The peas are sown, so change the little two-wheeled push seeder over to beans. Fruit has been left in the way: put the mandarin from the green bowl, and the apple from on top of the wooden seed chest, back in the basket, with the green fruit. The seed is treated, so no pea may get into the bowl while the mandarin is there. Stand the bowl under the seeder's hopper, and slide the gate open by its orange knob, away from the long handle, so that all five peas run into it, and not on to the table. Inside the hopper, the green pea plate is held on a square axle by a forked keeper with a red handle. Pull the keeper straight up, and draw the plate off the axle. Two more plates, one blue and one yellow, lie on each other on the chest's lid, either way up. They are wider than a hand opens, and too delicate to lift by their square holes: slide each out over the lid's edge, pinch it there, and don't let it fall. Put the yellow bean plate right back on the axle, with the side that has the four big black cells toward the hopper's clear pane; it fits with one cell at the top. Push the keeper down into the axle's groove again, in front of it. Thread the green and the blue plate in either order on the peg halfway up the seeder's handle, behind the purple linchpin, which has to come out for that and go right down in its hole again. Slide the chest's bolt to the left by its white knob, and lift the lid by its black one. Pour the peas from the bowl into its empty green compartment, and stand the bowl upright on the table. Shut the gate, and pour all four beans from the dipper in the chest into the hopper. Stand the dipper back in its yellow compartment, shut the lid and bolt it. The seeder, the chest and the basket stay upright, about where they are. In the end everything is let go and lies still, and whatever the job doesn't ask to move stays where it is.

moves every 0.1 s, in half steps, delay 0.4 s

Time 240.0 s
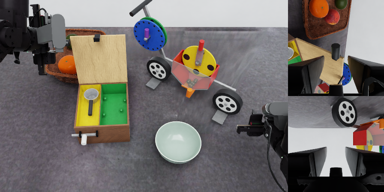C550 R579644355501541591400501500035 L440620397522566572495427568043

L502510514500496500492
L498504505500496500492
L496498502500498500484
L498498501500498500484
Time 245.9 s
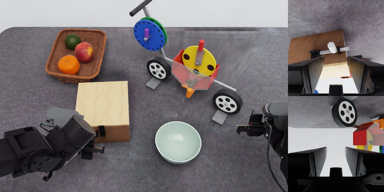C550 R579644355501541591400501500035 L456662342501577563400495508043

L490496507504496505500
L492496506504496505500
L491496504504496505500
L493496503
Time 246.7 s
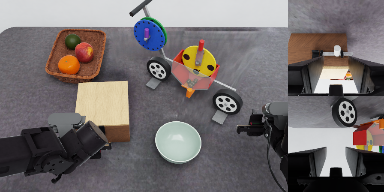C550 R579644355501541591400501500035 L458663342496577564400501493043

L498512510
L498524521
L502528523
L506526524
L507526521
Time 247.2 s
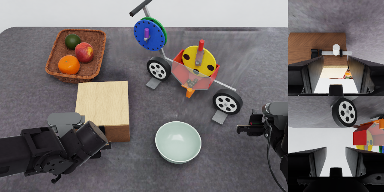C550 R579644355501541591400501500035 L457663342495576564400501492043

L507526521
L508514512501504497460
L509506505501504497460
L507502501499504498470
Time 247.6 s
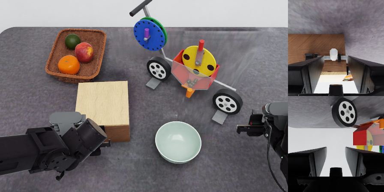C550 R579644355501541591400501500035 L456668346494576564400499491043

L500502500498500501487
L500502500498500501487
L498502501500500500487
L507502501
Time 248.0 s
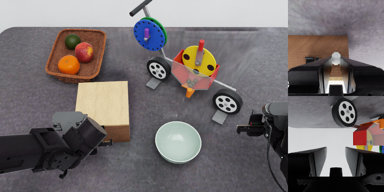C550 R579644355501541591400501500035 L457671348496576565400501492014

L518502501
L515500500
L512502501
L513502501
L516502502
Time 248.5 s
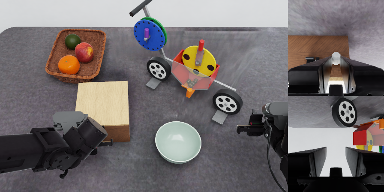C550 R579644355501541591400501500035 L458671349496576565400501493014

L516502502
L515502500
L513502501
L509502500
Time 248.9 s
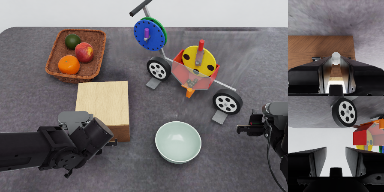C550 R579644355501541591400501500035 L461671349496576565400501493014

L506502499
L506502499499500498527
L506502499499500498527
L506500499499500498520
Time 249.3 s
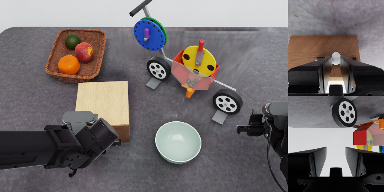C550 R579644355501541591400501500035 L463671349495576565400500493014

L506498499
L504500500
hold
hold
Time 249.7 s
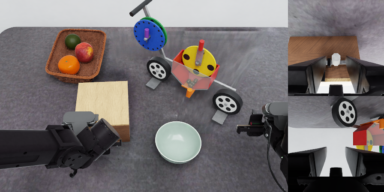C550 R579644355501541591400501500035 L463671349494576565400499492037

hold
hold
hold
hold
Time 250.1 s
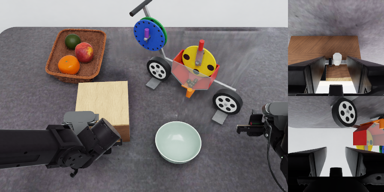C550 R579644355501541591400501500035 L464671349495576565400500492039

L500484485
L502466471
L498454461
L492452458
L491444449
L490436443
L488446453
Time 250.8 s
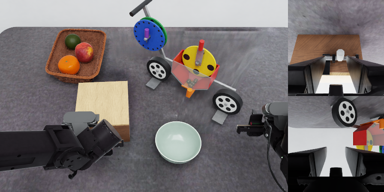C550 R579644355501541591400501500035 L466667345497576564400502494039

L485460465500496504500
L486480484
L489490496
L492496501
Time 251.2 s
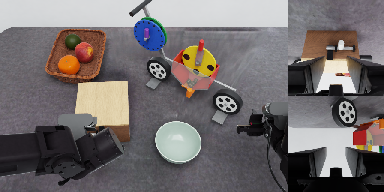C550 R579644355501541591400501500035 L467656336498577564400502494039

L492498501
L493498503
L493498503
L495498502
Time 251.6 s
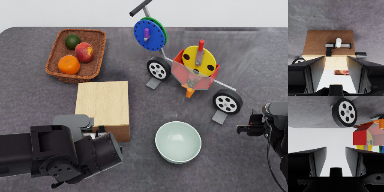C550 R579644355501541591400501500035 L466652332497577563400502493039

L496498500
hold
hold
hold
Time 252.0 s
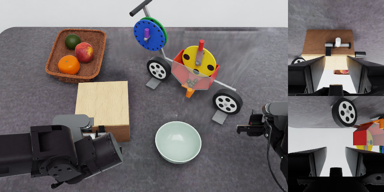C550 R579644355501541591400501500035 L465652333496577564400501493039

hold
hold
hold
hold
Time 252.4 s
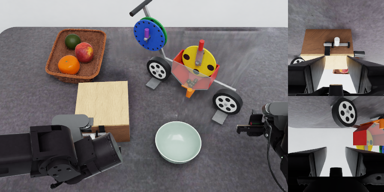C550 R579644355501541591400501500035 L465652333496576564400500493039

hold
hold
hold
hold
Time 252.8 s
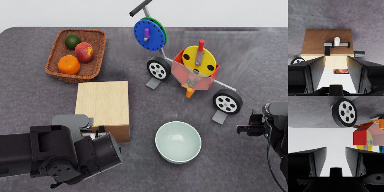C550 R579644355501541591400501500035 L465652333496576564400500493039

hold
hold
hold
hold
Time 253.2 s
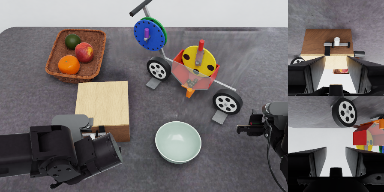C550 R579644355501541591400501500035 L465652333496576564400500493039

done
